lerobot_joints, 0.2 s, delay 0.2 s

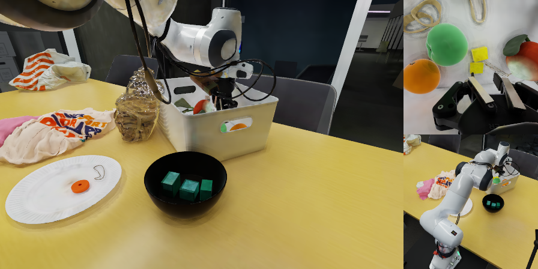R joints -11 51 8 -65 -1 127 29, 812 -71 43, 19 6 -98, 56 81 15, 48. Camera 170 -333 332, 78 42 -47, 48 -88 1
{"j1.pos": -11.0, "j2.pos": 51.4, "j3.pos": 7.8, "j4.pos": -64.7, "j5.pos": -1.1, "j6.pos": 127.0, "j7.pos": 28.6, "grip.pos": 55}

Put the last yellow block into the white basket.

{"j1.pos": -11.5, "j2.pos": 43.0, "j3.pos": 8.0, "j4.pos": -65.7, "j5.pos": -0.2, "j6.pos": 118.2, "j7.pos": 28.8, "grip.pos": 54}
